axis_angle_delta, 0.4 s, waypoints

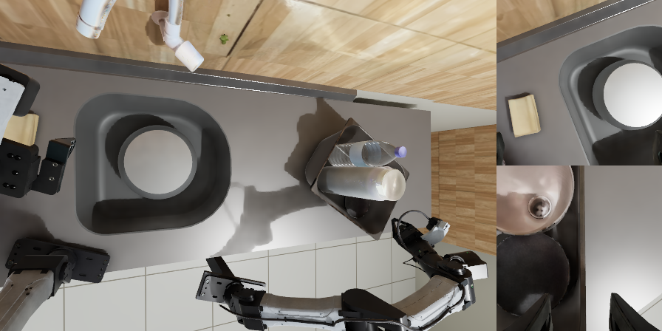R 357 -666 155, 54 -12 -83, -24 -97 -2, 41. L 279 271 322, 48 0 -88, -2 -100 -1, 98. Camera 290 100 719, 12 -33 -94, 31 -88 35

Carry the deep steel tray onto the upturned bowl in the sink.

right position: 0.5 -0.3 -0.1; rotation: 0.34 -0.93 -0.15 1.9; gripper: 4.0
